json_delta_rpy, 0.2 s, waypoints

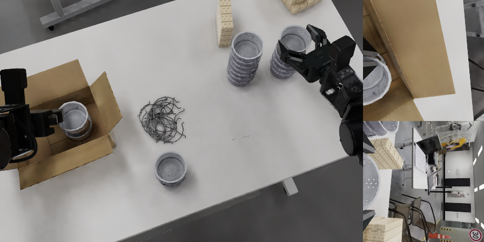R 632 -375 152, 96 23 -18, 24 -97 0, 77. L 616 226 93, 43 -40 -81, -33 -91 27, 7. Camera 152 48 1105, 34 -10 -94, -28 -96 0

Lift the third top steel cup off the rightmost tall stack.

{"right": {"position": {"x": -1.1, "y": 2.7, "z": 30.0}, "rotation": {"roll": -0.3, "pitch": -0.6, "yaw": 0.3}, "grip": 0.62}, "left": {"position": {"x": -1.3, "y": 0.9, "z": -15.9}, "rotation": {"roll": 0.1, "pitch": 0.2, "yaw": 0.2}, "grip": 0.00}}
